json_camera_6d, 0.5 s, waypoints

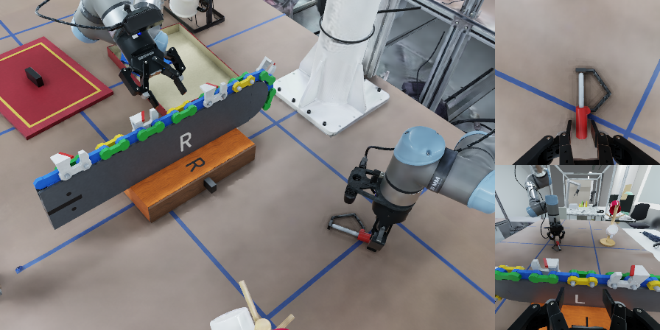R -171 -148 1053, 52 85 3, -74 47 -49, 71. L 284 166 1063, -6 66 75, 41 -67 62, 38. Camera 904, 7 -66 -75
{"right": {"position": [-0.171, -0.148, 1.053], "rotation": [0.432, -0.231, -0.872, -0.736, 0.469, -0.488], "gripper": 0.071}, "left": {"position": [0.284, 0.166, 1.063], "rotation": [-0.910, -0.346, 0.229, 0.410, -0.671, 0.618], "gripper": 0.038}}

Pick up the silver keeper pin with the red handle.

{"right": {"position": [-0.171, -0.147, 1.053], "rotation": [0.430, -0.231, -0.873, -0.729, 0.481, -0.487], "gripper": 0.071}, "left": {"position": [0.283, 0.167, 1.065], "rotation": [-0.913, -0.342, 0.221, 0.402, -0.668, 0.626], "gripper": 0.000}}
